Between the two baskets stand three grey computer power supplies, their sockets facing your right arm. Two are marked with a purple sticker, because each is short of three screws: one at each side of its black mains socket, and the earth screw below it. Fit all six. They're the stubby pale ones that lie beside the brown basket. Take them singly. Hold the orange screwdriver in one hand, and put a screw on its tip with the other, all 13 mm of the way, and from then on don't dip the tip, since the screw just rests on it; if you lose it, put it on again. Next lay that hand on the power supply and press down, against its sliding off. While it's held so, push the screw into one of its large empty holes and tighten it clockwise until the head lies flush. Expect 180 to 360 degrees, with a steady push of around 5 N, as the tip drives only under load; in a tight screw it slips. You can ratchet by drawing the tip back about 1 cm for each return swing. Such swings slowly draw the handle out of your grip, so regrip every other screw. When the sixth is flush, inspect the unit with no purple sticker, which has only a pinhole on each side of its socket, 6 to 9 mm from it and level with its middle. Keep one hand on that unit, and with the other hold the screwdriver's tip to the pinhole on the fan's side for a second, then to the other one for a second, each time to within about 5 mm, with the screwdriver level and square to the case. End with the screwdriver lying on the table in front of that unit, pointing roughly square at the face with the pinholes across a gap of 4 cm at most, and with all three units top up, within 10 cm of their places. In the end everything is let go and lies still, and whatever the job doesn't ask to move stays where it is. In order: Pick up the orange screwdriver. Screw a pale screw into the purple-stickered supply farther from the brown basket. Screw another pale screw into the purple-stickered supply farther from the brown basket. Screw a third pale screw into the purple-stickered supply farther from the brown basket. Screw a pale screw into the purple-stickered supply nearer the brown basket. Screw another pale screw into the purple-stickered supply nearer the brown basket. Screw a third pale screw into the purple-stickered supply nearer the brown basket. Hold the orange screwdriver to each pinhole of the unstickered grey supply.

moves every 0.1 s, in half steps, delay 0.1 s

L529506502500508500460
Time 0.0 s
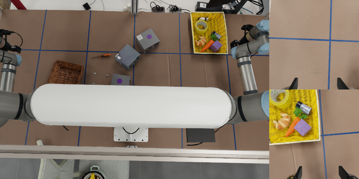C575 R688849417496600497599503490088 L278850410495599509600505501088

L558512507498516499460
L605522510498528499460
L644532513498538501490
L679540515496548501475
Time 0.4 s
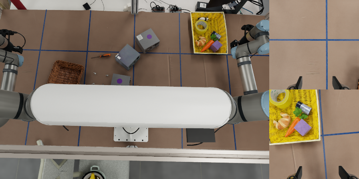C575 R688849417496600497599503490088 L284851410496600509600505495063

L703544518496554501491
L711546518496556501500
L717546520496558501500
L717544522498556499500
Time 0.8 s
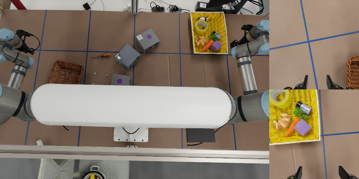C575 R688849417496600497599503490088 L306856412497600507597505474046

L715544522498556499500
L713544521498556499500
L713544521496556501500
L711544520496556501500
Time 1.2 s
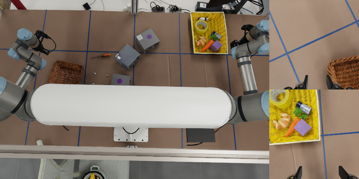C575 R688849417496600497599503490088 L332862415499600506588504453045

L711544520496556501500
L711544520496556501500
L711544520496556501500
L711544520496556501500
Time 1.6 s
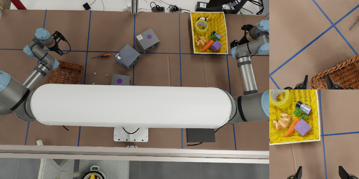C575 R688849417496600497599503490088 L357867418500600505575503433045

L710546522496556501500
L710546522496556501500
L711546520496556501500
L711546520496556501500
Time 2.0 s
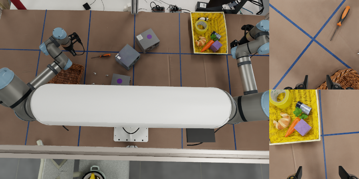C575 R688849417496600497599503490088 L382873420500600503557502418045

L711546520496556501500
L705544519498554501500
L701544519498554501500
L677542517498546501500
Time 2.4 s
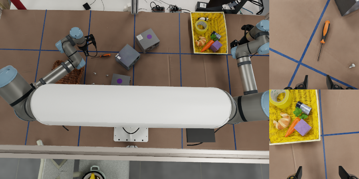C575 R688849417496600497599503490088 L407878423500600501536501407045

L654542516498540499500
L605544512498528499500
L564544508498516499500
L530536505500508500500
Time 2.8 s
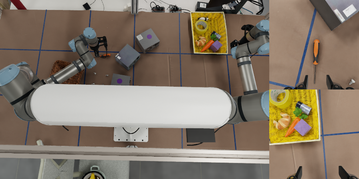C575 R688849417496600497599503490088 L426884425500600500519500402045

L508528502
L500518500
L498510501
L498506499
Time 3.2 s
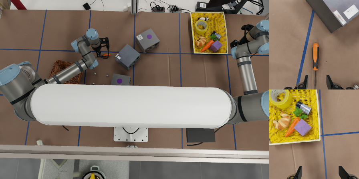C575 R688849417496600497599503490088 L428887425500600500518500402045

L498504499
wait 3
L517520505
L535536510
L556558516
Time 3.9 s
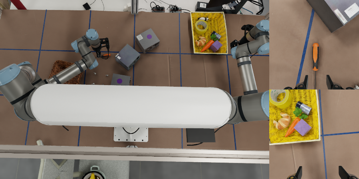C575 R688849417496600497599503490088 L428889425500600500518500402045

L573572520
L568572518
L558568515
L541554510
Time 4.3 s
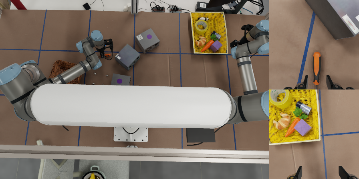C575 R688849417496600497599503490088 L434897427500600500518500402045

L527540506
L516528503
L508518502
L504510501500500500460
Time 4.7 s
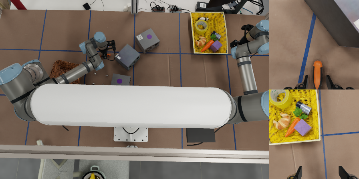C575 R688849417496600497599503490088 L438903428500600500518500402045

L502506501500500500460
L504502501500500500460
L504500501
L504498501501500498471
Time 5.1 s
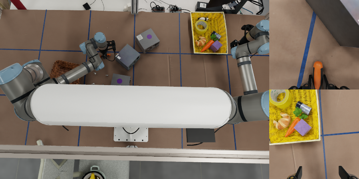C575 R688849417496600497599503490088 L438904428499600500518500402026

L504498501501500498476
L506464500501500498476
L506434500500500500476
L512382495500502500490
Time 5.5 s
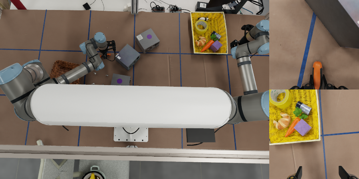C575 R688849417496600497599503490088 L438903428500600500518500402024

L512342493500504500490
L535324481500512500490
L555318470500518500490
R473506494502492501460 L605362449500530500490
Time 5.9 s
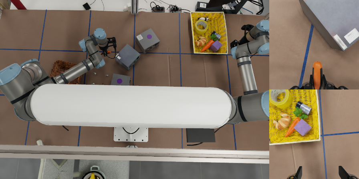C575 R688849417496600497599503490088 L441887427500600500516500401024

R447512489504486501460 L649406431500540500490
R400522479508472502460 L687452416500550500490
R365530471512464503490 L712486402500556500490
R330538462515454505472 L722498398500558500490
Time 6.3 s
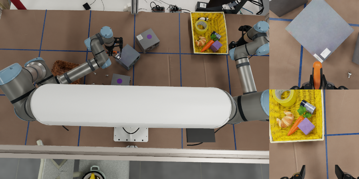C575 R682851415496600498600504495067 L457874420500600500501500400024

R307544456517448505486 L722502397500560500490
R297546455517446505500 L720502396500560500490
R293546454517444505500 L720500398500558500490
R295546454517446505500 L717498399500558500490
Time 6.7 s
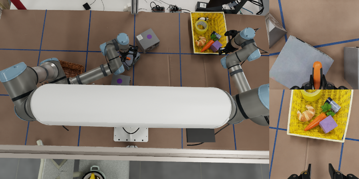C575 R657857410494600504598505519046 L487874406500600500473500404024

R297544455517446505500 L717498399500558500490
R297544455519446506500 L715500401500558500490
R298544455519446508500 L710504401500556500490
R298546455519446508500 L691522412500550500490
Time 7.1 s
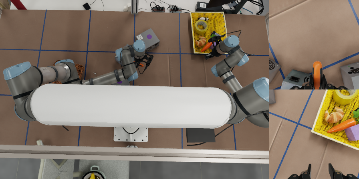C575 R636862406491599509592505538046 L510874396500600500454500411024

R298546455517446507500 L669538423500546500490
R302544456517446505500 L625576443500534500490
R304542457517448505500 L585608460500524500490
R325538463515452505500 L549632477500514500490
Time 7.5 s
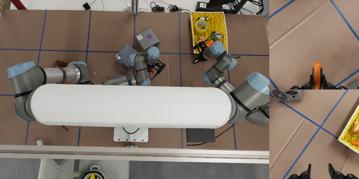C575 R609868400485598514579503561046 L532880386500600500437500422024

R347534467513458504500 L525648486500508500490
R384526476512466503500 L512628493
R415518483508474502500 L507606498
R443510489506484502500 L502574499
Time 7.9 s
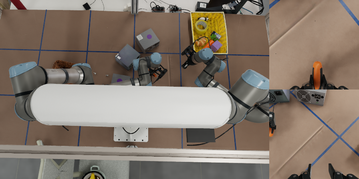C575 R594872397482597516569501572046 L535895384500600500434500424024

R462506493502492501500 L502548501
R478502496 L500530500
R486500498 L499518502
R492500500 L502510501
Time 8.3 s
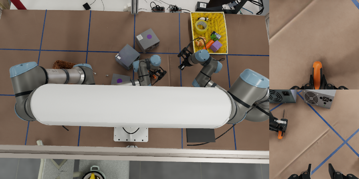C575 R589873396481597517566500575046 L535903384500600500434500425024

R496500501 L502504501
hold
hold
hold
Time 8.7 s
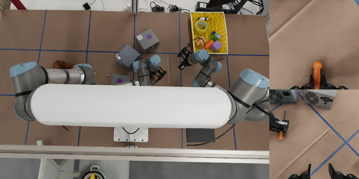C575 R588873396481597517566500575046 L535904384500600500434500425024

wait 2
L500500500500500500516
L500500500500500500516
L498496499500500500516
L498492499500500500516
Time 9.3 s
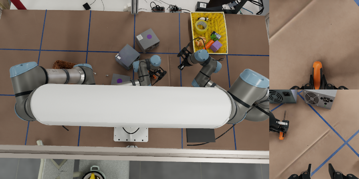C575 R588873396481597517566500575046 L535903384500600500434500425030

L496468501500498500510
L491448502
R496502499 L462416501499494502487
R492502498 L432390503499490502487
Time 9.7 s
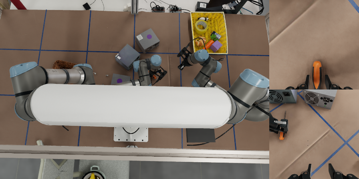C575 R588873396481597517566500575046 L535900384501600500434500425040

R471508493 L384374503499482502487
R449514489 L345368502500476500490
R410524480 L322380502500470500500
R379532471 L312392503500468500500
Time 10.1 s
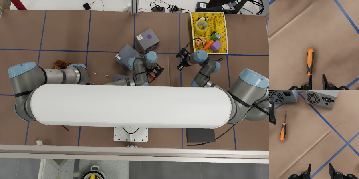C575 R584874395481597517566500575046 L522884384500600500440500420026

R354538465 L301424502500466500500
R340542461 L295450502500466500500
R337544460 L289476502500466500500
R337544460 L284494503500464500500
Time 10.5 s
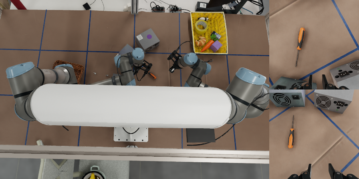C575 R567879391481597517566500575046 L499875384500600500452500412026

R338544463 L282502503500464500500
R342542464 L283508501500464500500
R351542467 L289522502500466500500
R363540468 L295536502500466500500
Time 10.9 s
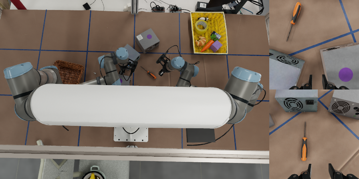C575 R550884387481597517566500575046 L476876385500600500464500407026

R397538476 L306562501500468500500
R426534482 L316582502500470500500
R461528491 L339590501500474500500
R486522498 L360592501500478500500
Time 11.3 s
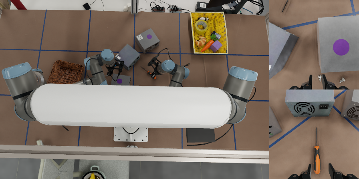C575 R536888384481597517566500575046 L453882385500600500476500403026

R498514499 L398576501500484500500
R502508501 L429562502499488502500
R502504501 L462544501499494502500
L485530502
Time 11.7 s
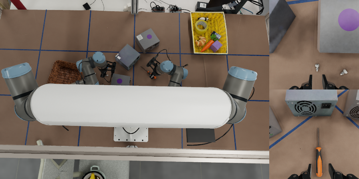C575 R535890384481597517566500575046 L440892385500600500484500401026

L495520503
L498512499
L500506500
hold
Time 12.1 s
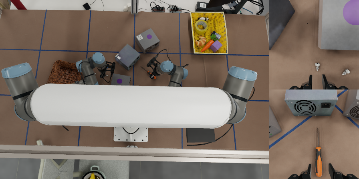C575 R536891384481597517566500575046 L439894385500600500484500401026

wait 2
R500524500 L509520497500502500500
R500548500502498501500 L521538494
R501572498 L525548493500504500500
R499586498 L523552492
R498574499 L516544494
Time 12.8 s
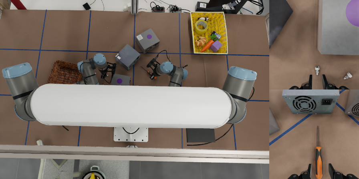C575 R536895384481597517565500576046 L441898385500600500484500401026

R498556499 L507536498
R498538499 L502526499
R498524501 L500518500
R498514501500500500460 L500512500500500500473
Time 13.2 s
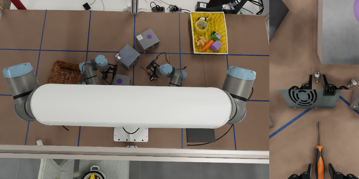C575 R536903384480597517565500576046 L442903384500600500483500401026

R498508501500500500460 L500508500500500500473
R498504499500500500460 L500504500500500500473
hold
R498500499500500500468 L500500500500500500489
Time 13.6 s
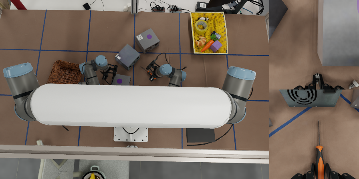C575 R536904384480597517565500576024 L442904384500600500483500402011

R498500499500500500476 L500500500500500500489
R501478502503500497476 L498500499500500500489
R505458506506500493476
R511444512517502484490 L507474504500502500490
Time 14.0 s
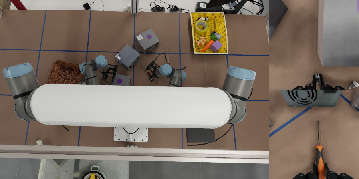C575 R536904384481597517565499576024 L442904384500600500483500402011

R518438518526502474490 L514446508500504500490
R525446522537502467490 L544412528500510500490
R528454525543502461490 L574382545501518498490
R528458527545502459490 L610366566501526498490
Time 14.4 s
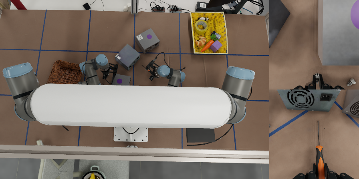C575 R538897386492595529565483574024 L445898386500600500480500402011

R528460527545502459490 L635358579501532498490
R525460528545502459490 L651368590500536500490
R525460528545502461490 L660382595500538500490
R525458528543502461490 L669416600500540500490
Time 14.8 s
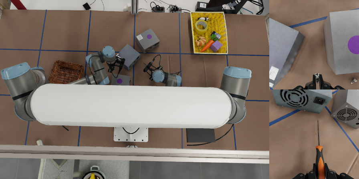C575 R541893389509588547561458568024 L461882395500600500467500406011

R526458526543502461490 L678446604500540500490
R524458526543502461490 L683472608500542500490
R524460526545502461490 L688490612500544500490
R524460526545502461490 L690496612500544500490
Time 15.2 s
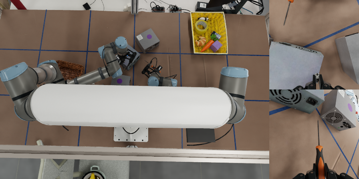C575 R544889392521578560554440559024 L480877406500600500454500411011

R526462526545504461490 L690498612500544500490
R524462526543504461490 L685496609500544500490
R524462526543504461490 L678494604500542500490
R524460526543502461490 L657494590501536498490
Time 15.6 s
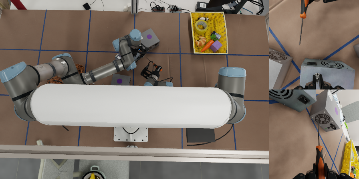C575 R547885395534561572543422545024 L503877419500600500438499422011

R524460526543502461490 L639496574501532498490
R520464523540502462490 L603498545501522498490
R519468522539502466490 L578500519500514500490
R514478517528502475490 L546500499500506500490
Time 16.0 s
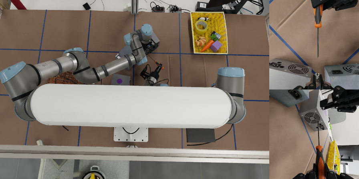C575 R550880398543541580530409530024 L520878428500600500428500431011

R511486512517502486490 L527500487
R507492506509500492490 L515500486
R505496504 L507498490
R504496501 L504496493
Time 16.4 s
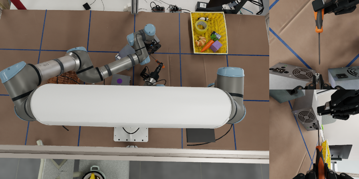C575 R552878400547529583522405521024 L524878427500600500427500432011

L503498497
hold
hold
hold
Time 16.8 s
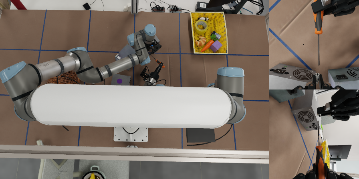C575 R552878400547529584522405521024 L524878427500600500427500432011

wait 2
L500504494
L501506488
L505508483
L508506481
L514504479
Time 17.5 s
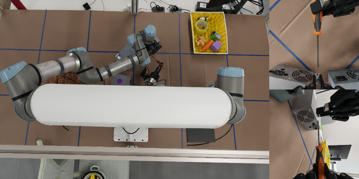C575 R552878400547529584522405521024 L525878426500600500427500432011

L517502478
L519500478
L523498478
L523496480
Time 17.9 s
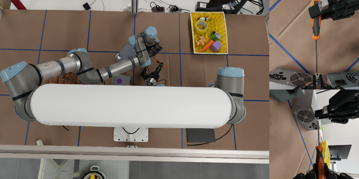C575 R552878400547529584522405521024 L526879423500600500427499432011

L524494482
L522494483
L522492483
L521492485
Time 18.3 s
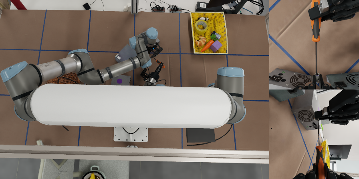C575 R552878400547529583522405521024 L526879422499600500427499431011

R497498503 L520492487
R497498503 L520492487
R497498503 L520492487
R495498503 L520492487
R495498503 L519492487
R495498503 L518492489
R495496503 L518492489
R495496503 L518492489
R495496503 L518492489
R495496503 L518492489
R495496503 L518492489
R495496503 L518492489
R495496503 L508492500
R495496503 L497492510
R495496503 L491492516
R495496503 L485492523
R495496503 L483494522
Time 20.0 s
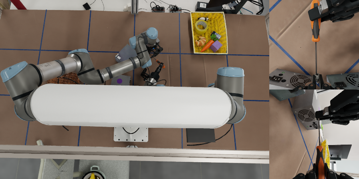C575 R553878400547529583522405521024 L527879422499600500427499432011

R498498501 L484496520
L487498515
L493498510
L495498509
